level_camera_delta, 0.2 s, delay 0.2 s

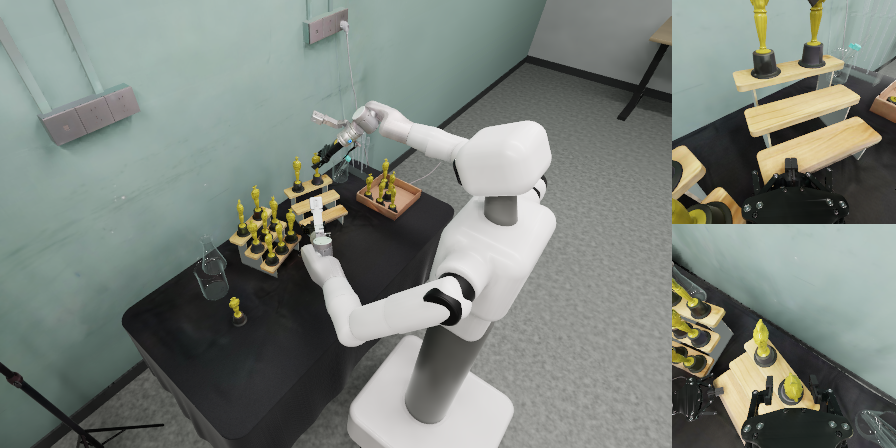R -70 876 1256, -71 71 4, 7 1 100, 48. L -85 1045 1091, -19 37 91, 98 0 20, 0. Camera 1115, 0 69 72, 100 0 0

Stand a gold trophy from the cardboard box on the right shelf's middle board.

R557503501500501501500 L501503499499500500500
